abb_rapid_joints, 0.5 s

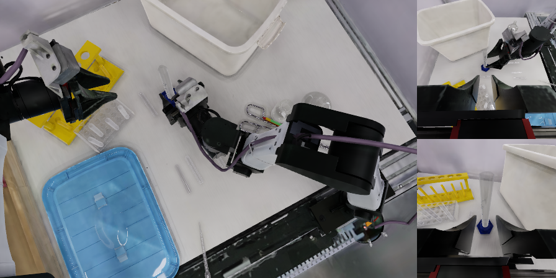R joints 42 123 46 75 32 -1, 426 -42 79, 98 17 -2, 17 -98 4, 50. L joints -11 121 112 -53 67 60, 435 77 213, 1 -94 -34, -100 -1 1, 33. Camera 156 9 757, 18 -10 -98, -47 -88 1
T_ROB_R: MoveAbsJ [42.0,122.8,45.6,75.1,32.3,-1.5], vmax, fine, tool0;
T_ROB_R: g_MoveTo 49.7;
T_ROB_L: MoveAbsJ [-10.6,120.8,111.6,-53.3,67.1,60.1], vmax, fine, tool0;
T_ROB_L: g_MoveTo 33.0;

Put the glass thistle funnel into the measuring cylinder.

T_ROB_R: MoveAbsJ [44.0,104.3,36.9,53.2,29.6,2.5], vmax, fine, tool0;
T_ROB_R: g_MoveTo 49.8;
T_ROB_L: g_MoveTo 33.9;
